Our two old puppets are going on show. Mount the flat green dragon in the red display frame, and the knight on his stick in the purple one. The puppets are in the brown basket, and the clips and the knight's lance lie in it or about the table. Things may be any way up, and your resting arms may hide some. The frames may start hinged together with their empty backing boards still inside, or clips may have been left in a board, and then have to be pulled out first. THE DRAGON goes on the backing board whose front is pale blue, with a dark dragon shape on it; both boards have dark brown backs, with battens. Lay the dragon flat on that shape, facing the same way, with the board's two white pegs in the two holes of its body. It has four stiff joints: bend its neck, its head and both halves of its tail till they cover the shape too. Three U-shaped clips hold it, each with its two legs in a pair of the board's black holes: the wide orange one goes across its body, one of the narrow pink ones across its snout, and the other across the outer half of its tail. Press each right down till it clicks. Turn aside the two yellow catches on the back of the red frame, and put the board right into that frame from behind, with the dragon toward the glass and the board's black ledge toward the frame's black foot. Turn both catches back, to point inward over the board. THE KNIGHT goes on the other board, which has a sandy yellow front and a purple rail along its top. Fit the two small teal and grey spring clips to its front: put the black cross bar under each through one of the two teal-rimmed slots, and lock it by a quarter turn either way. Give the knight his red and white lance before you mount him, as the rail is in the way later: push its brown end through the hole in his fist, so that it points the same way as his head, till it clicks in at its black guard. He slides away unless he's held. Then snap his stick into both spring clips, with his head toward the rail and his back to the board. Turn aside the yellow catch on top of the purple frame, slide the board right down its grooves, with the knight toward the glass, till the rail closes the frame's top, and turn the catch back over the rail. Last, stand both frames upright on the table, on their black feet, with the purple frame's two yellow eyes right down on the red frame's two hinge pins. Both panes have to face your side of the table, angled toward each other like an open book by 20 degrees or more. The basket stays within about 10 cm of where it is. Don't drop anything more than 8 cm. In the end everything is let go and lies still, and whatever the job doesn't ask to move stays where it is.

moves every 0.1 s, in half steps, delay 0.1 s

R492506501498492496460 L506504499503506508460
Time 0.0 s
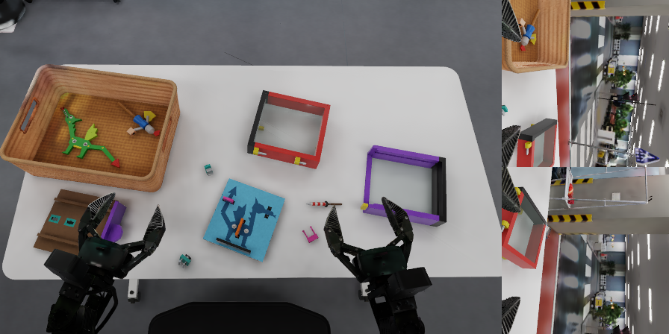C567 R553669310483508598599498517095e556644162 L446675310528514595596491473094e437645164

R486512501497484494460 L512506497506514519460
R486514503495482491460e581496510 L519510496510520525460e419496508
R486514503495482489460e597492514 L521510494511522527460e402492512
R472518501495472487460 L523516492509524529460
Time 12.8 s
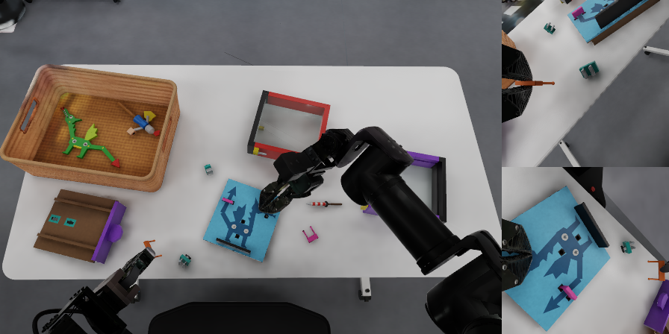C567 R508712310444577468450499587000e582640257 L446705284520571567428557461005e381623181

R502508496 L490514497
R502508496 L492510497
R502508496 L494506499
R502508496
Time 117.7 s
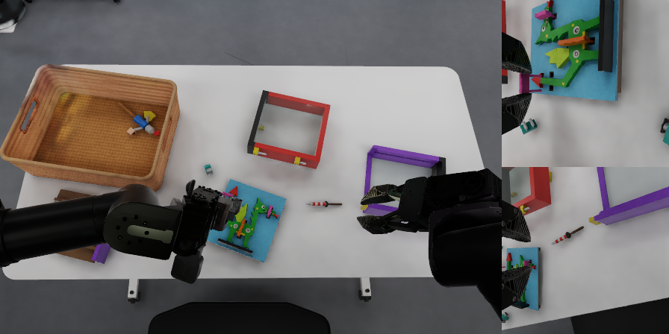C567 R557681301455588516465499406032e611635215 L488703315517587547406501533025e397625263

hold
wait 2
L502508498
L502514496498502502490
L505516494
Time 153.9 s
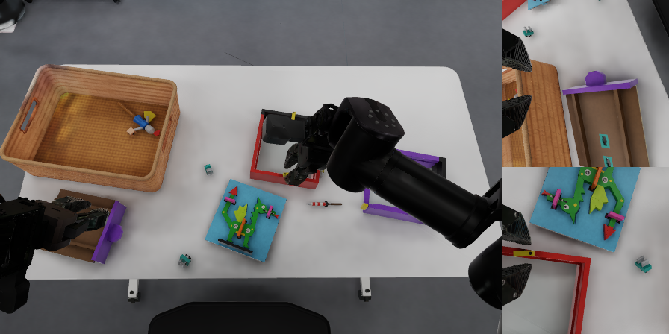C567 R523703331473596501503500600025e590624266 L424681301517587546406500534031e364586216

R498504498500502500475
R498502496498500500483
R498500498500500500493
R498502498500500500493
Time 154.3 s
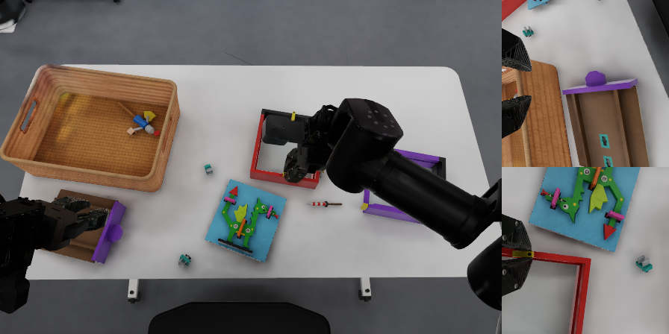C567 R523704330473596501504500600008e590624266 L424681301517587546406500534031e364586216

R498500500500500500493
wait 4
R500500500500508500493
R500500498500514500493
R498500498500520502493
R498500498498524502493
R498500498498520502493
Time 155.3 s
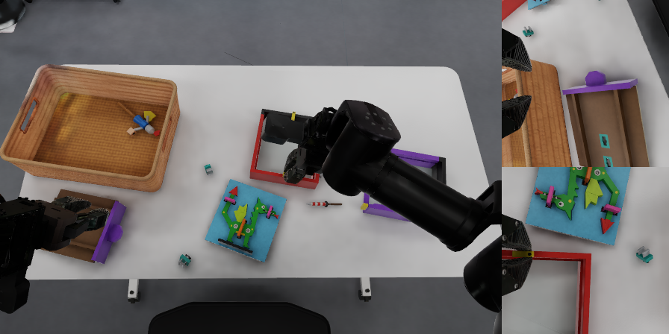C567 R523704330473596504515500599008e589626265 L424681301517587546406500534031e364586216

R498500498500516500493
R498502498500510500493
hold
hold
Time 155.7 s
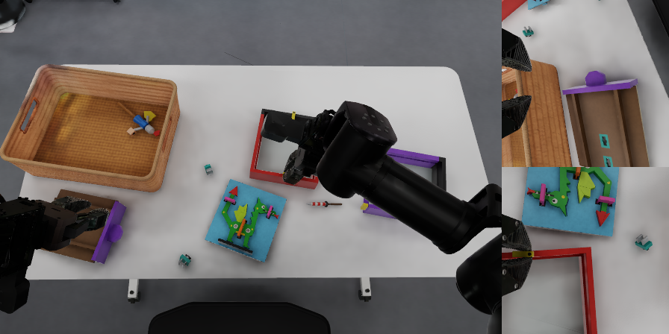C567 R523704330473596507525500597008e588628265 L424681301517587546406500534031e364586216

hold
R500500498500500500519
R500500498500500500519
R500500500500500500517
R502500502500500500507
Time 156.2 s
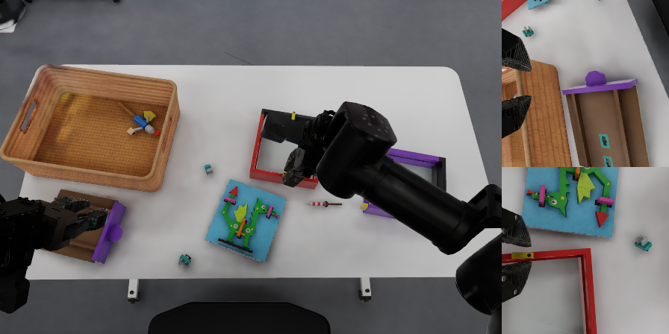C567 R523704330473596507525500597022e588628265 L424681301517587546406500534031e364586216

hold
hold
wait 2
R508472501
R516444500500502500500
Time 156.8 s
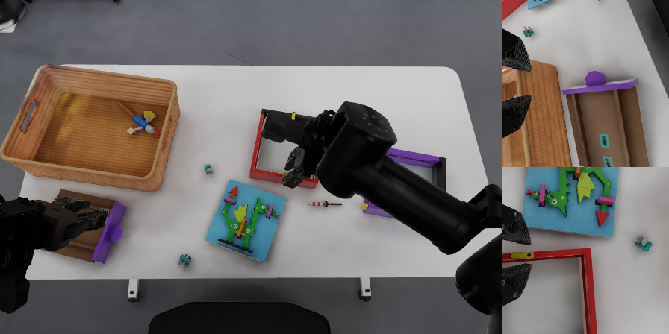C567 R523704330473596506525501597025e588628265 L424681301517587546406500534031e364586216

R516434518504516500500
R509442531506528503500
R500456536508534505500
R496464536507538507500
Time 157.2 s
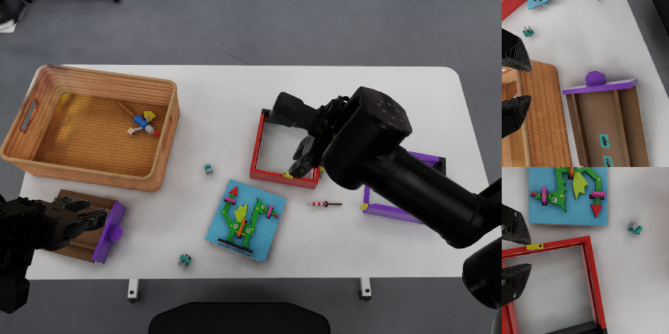C567 R526693334474596512538498592025e588625266 L424681301517587546406500534031e364586216

R497478532505538507500
R497484534505538507500
R501492534506538505500
R510490541506544501500e505452531
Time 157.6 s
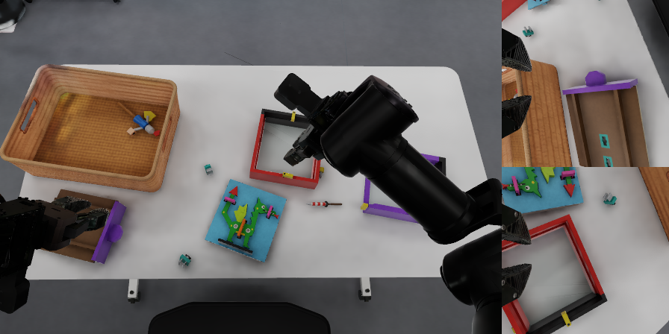C567 R525690339473594522559498581025e584628267 L424681301517587546406500534031e364586216

R511484549508552501500e490474523
R509484553508556505500e475500514
R505484553507558507500
R505490549507558509500e452536499
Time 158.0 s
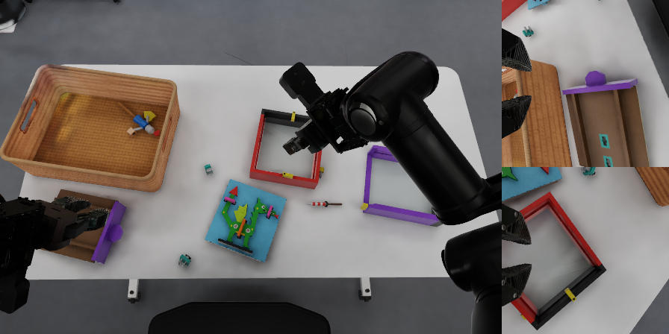C567 R527688347480592533577494563025e582625270 L424681301517587546406500534031e364586216

R504500539503552508500
R505506535503546508500
R497506532503540508500
R501506530503538506500e488510497
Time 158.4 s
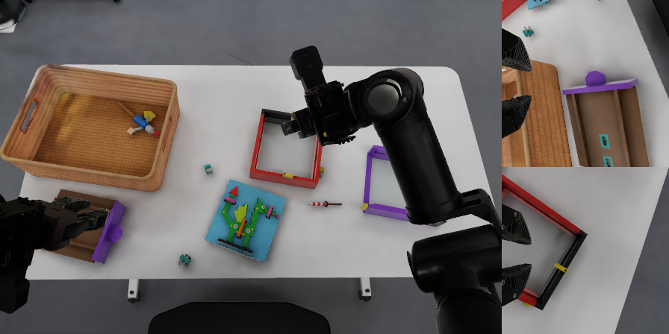C567 R528687356490590543594495533025e573632269 L424681301517587546406500534031e364586216

R499512530503538506500e498504498
R511522531504538500500
R504526524504532502500
R498528518502524504500
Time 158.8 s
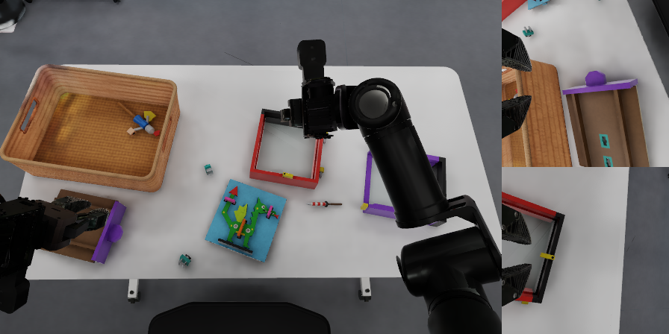C567 R528689363499588548600499505025e570634268 L424681301517587546406500534031e364586216

R505522515502520502500
R503516512502516500500
R499516508502512500500e502498502
R501514508500512502500e506494503
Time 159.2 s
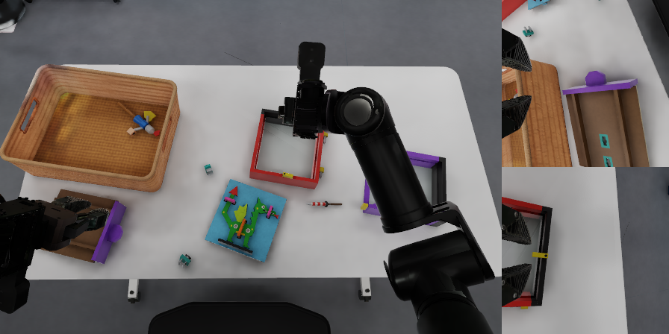C567 R528693366503587549600501492025e566636268 L424681301517587546406500534031e364586216

R507512509500510498500
R505510511502510500500
R497510510502510500500
R500508504
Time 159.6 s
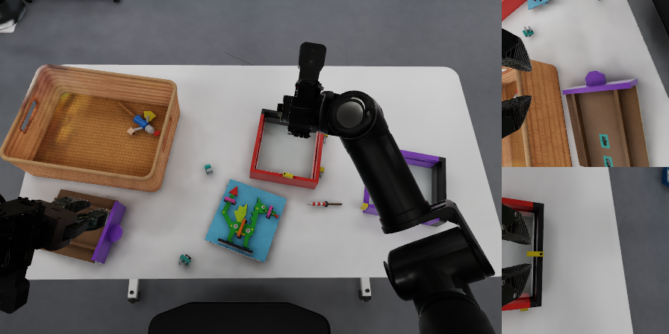C567 R529695368507587549599502484025e566636268 L424681301517587546406500534031e364586216

R498506498e506498501
R502504498
R506500501
R504496502
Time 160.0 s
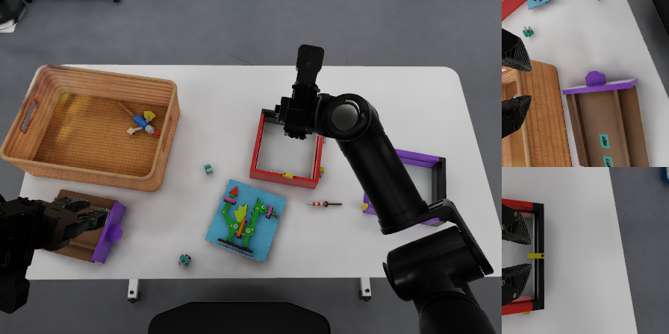C567 R528697368507587549598502482025e566636268 L424681301517587546406500534031e364586216

R504498502
hold
hold
hold
hold
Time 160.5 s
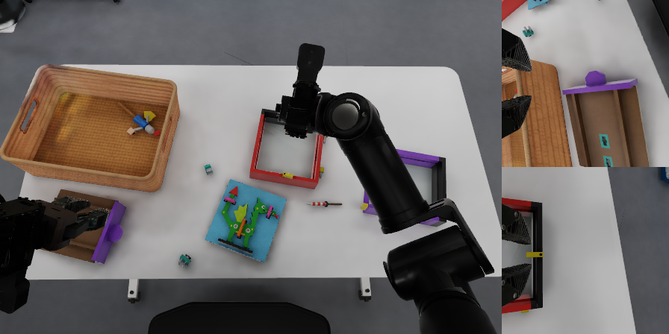C567 R529696368508587549598501482025e566635268 L424681301517587546406500534031e364586216

hold
R501512508
R501522514
R501522514500500498500
R495512508
R495508506
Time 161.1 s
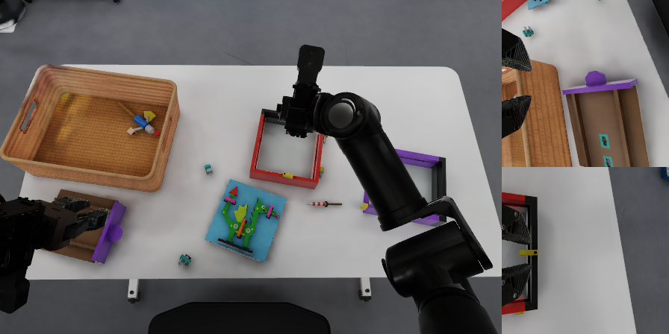C567 R530700371508587549598501482025e565634270 L424681301517587546406500534031e364586216

R497510508e501486512
R497512508e501484514
R503508506
R502508504
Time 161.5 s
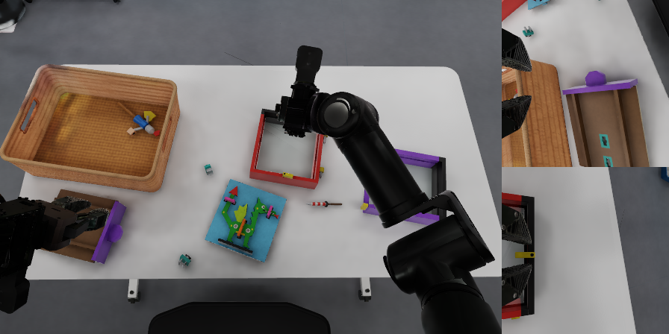C567 R529702372508587549598501482025e565633271 L424681301517587546406500534031e364586216

R499510506
R499510506
R496506504498500498475
R494500501500500498475e497492508
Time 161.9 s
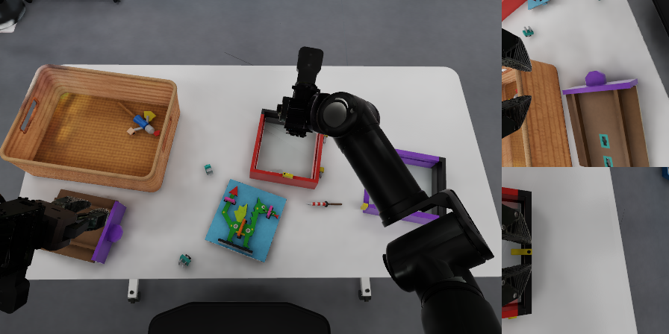C567 R530704373509587549598500482022e565632272 L424681301517587546406500534031e364586216

R494498501500498500483
R500500500500498500494
R502500500500500500493
R498500500500500500493
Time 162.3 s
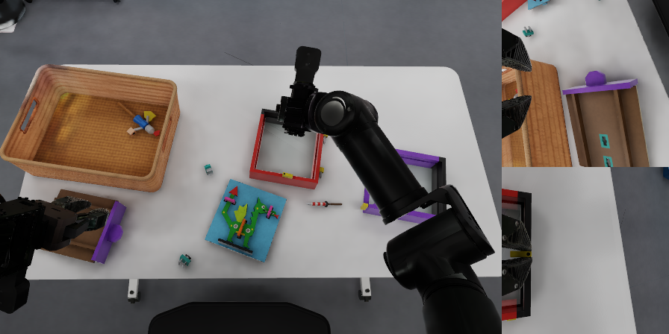C567 R530704373509587549598500482008e565631272 L424681301517587546406500534031e364586216

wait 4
R500500500500488500493
R500500500500476500493
R504500500500468500493
R504500500500466500493
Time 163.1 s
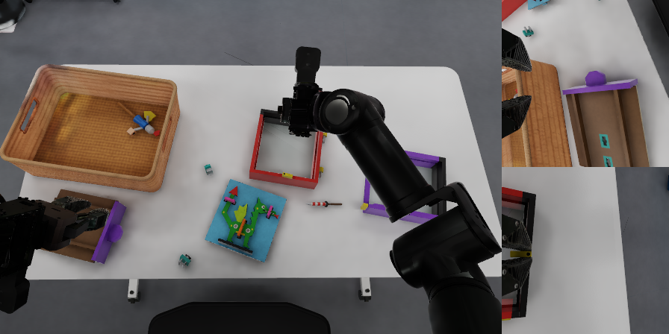C567 R529704373503587550600501494008e567629273 L424681301517587546406500534031e364586216

R504500500500464498493
R504500500500464498493
R506498501500464498493
R506498499500464498493
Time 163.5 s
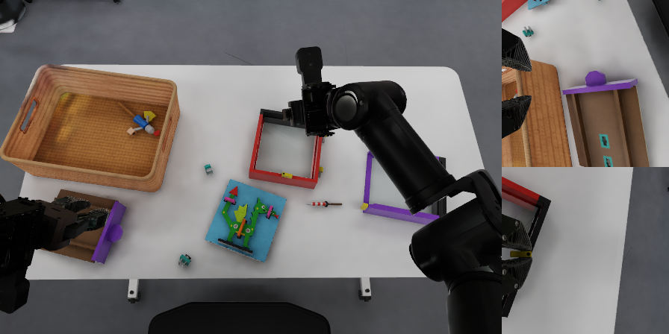C567 R529704373489587549598501520008e572624275 L424681301517587546406500534031e364586216

R506500501500464498493
R508500501500464498493
R508500501500464498493
R508500501500464498493
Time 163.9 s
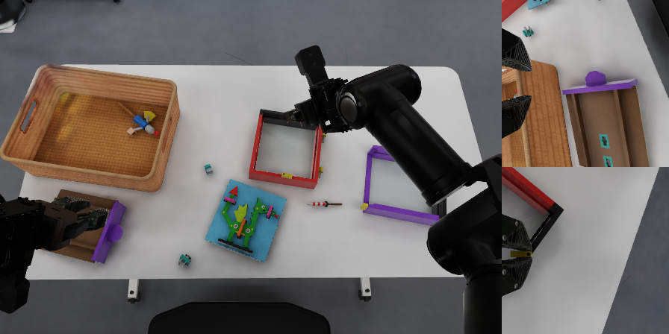C567 R528704373476587544589501546008e575619277 L424681301517587546406500534031e364586216

R510500503500464498493
R510500503500464498493
R510500503500470498493
R510500503500474498493
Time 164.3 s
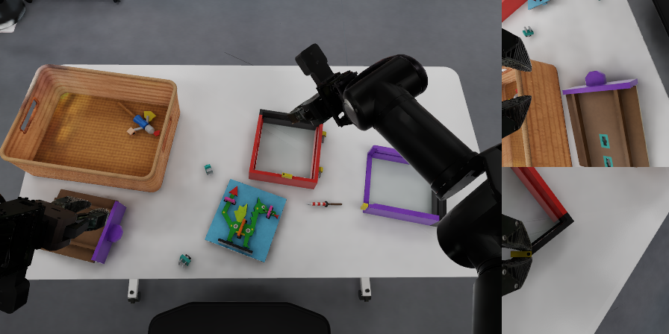C567 R529704373466586537574501567008e576614278 L424681301517587546406500534031e364586216

R506500501500486498493
hold
hold
hold
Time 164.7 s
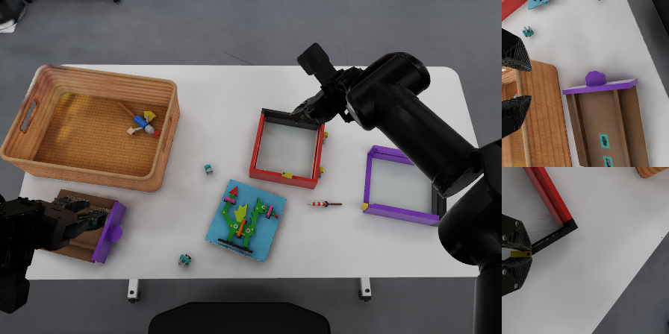C567 R530704373463587534568500573008e576613279 L424681301517587546406500534031e364586216

hold
R502500500500500500519
R502500500500500500519
R500500500500500500517
R500500500500500500507
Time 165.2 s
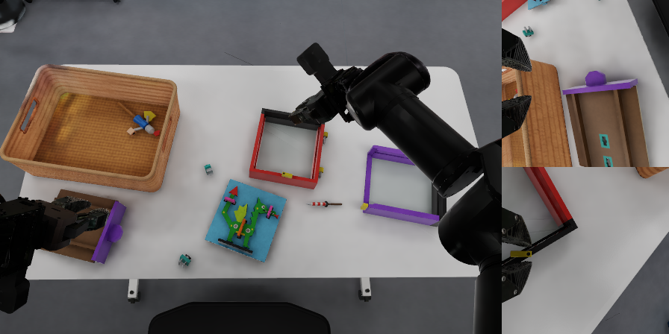C567 R530704374463587534568500573022e576613279 L424681301517587546406500534031e364586216

hold
hold
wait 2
R507482493
R516464485
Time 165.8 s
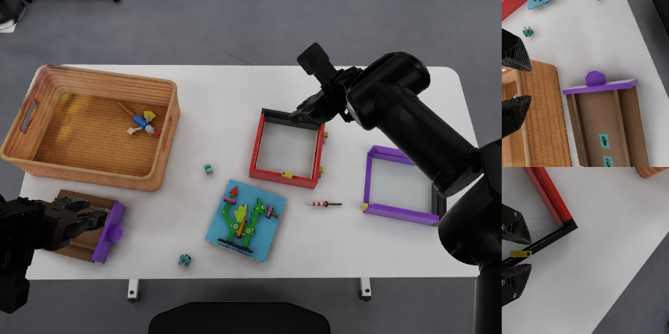C567 R530704373463587534568500574026e576612279 L424681301517587546406500534031e364586216

R517456488500502500500
R509458491500504498500
R501476494
R498488500
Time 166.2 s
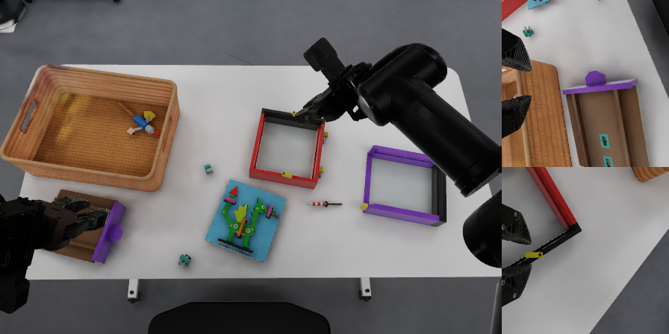C567 R532697370465587534569500572026e582610277 L424681301517587546406500534031e364586216

hold
hold
hold
R497512506502496500500
R493522511504492498500
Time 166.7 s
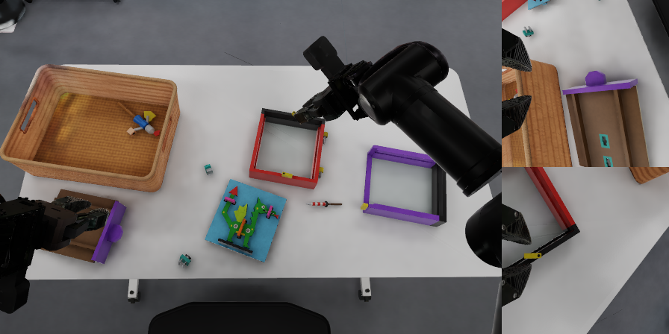C567 R532696371465587534569499573026e583609277 L424681301517587546406500534031e364586216

R491530507502492496500
R490522499
R494516499
R494516503500498500500
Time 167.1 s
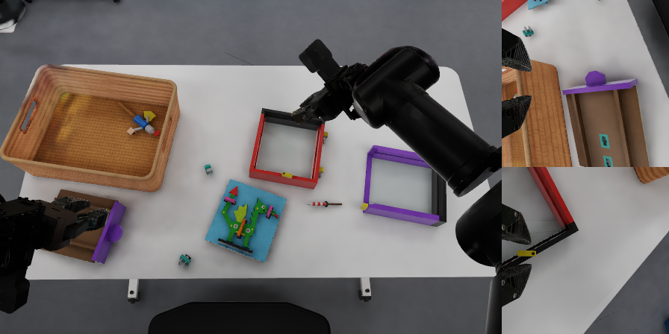C567 R531699372465587535566497575026e580611278 L424681301517587546406500534031e364586216

R492518501500496500500
R494514499
R494514499
R492516501
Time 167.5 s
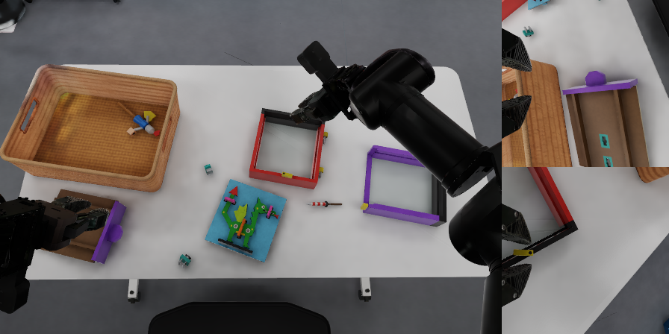C567 R530701373464587534565497576026e578611279 L424681301517587546406500534031e364586216

R492518501
R496512500498498500475
R498506498500498500475
R500504498500500498483
